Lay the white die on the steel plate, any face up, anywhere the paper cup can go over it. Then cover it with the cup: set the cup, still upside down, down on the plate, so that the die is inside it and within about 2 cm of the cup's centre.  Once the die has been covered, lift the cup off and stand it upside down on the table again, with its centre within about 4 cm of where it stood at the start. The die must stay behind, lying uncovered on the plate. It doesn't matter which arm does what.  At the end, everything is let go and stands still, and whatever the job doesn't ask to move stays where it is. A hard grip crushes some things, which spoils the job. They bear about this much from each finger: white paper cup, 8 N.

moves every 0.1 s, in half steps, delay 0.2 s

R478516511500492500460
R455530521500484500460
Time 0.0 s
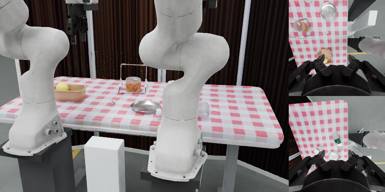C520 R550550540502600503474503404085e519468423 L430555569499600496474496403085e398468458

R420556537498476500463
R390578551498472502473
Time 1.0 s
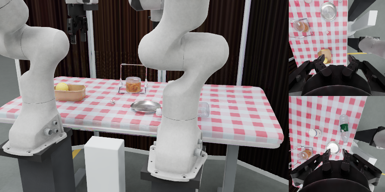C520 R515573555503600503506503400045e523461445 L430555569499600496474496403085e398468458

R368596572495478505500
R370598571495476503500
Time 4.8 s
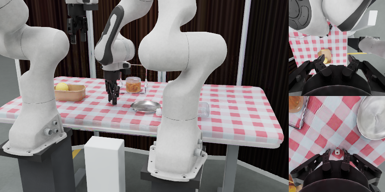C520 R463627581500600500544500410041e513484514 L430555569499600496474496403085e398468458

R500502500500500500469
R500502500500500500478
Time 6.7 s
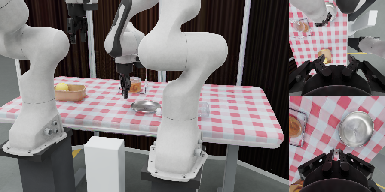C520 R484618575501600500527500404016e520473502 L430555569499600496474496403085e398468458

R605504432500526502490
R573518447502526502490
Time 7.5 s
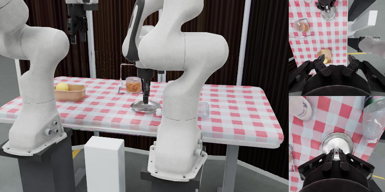C520 R503621565501600500510500400016e525470497 L430555569499600496474496403085e398468458

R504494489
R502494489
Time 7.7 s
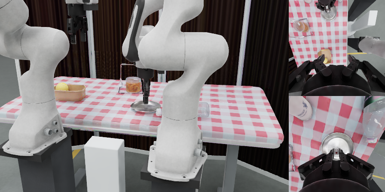C520 R503621565501600500509500400016e525470497 L430555569499600496474496403085e398468458

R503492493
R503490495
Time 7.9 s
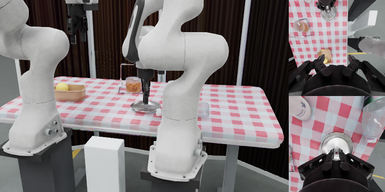C520 R503621565500600500509500400016e525470497 L430555569499600496474496403085e398468458

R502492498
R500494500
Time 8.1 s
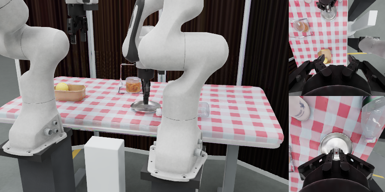C520 R503621564500600500508500400016e525469496 L430555569499600496474496403085e398468458

hold
hold
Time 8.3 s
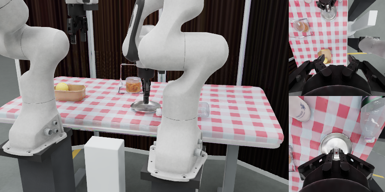C520 R503620564500600500507500400016e525469495 L430555569499600496474496403085e398468458

hold
hold
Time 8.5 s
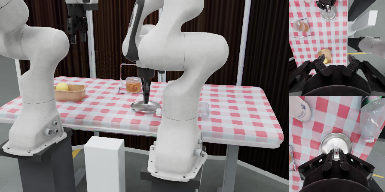C520 R503620564500600500508500400016e525469495 L430555569499600496474496403085e398468458

hold
hold
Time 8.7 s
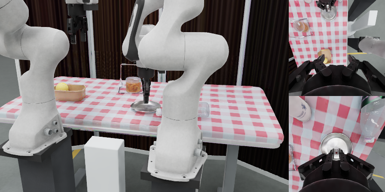C520 R503620564500600500508500400016e525469495 L430555569499600496474496403085e398468458

hold
hold
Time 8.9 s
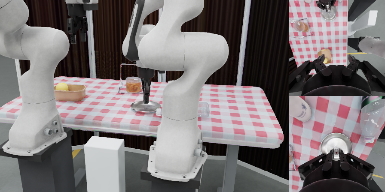C520 R503620564500600500509500400016e525469495 L430555569499600496474496403085e398468458

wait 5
R500520502
R499536504
R497544507
R499546515
R498534521
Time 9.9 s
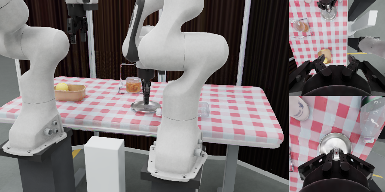C520 R503621563500600499509499400016e525470496 L430555569499600496474496403085e398468458

R498522523
R497512523506500499490
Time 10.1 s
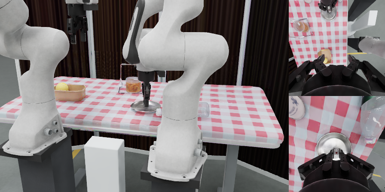C520 R503625562499600497509497400016e525471499 L430555569499600496474496403085e398468458

R496506521506500499490
R496504521508500498526
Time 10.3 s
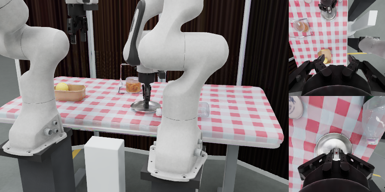C520 R503626562499600497508497400016e525472501 L430555569499600496474496403085e398468458

R496504519508500498526
R497504515506502499526
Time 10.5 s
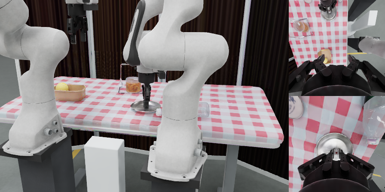C520 R503626563499600498509498400016e525472501 L430555569499600496474496403085e398468458

R496504509502502500517
R499504504502502500507
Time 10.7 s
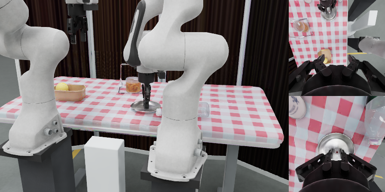C520 R503626564500600499509499400035e525472501 L430555569499600496474496403085e398468458

hold
hold
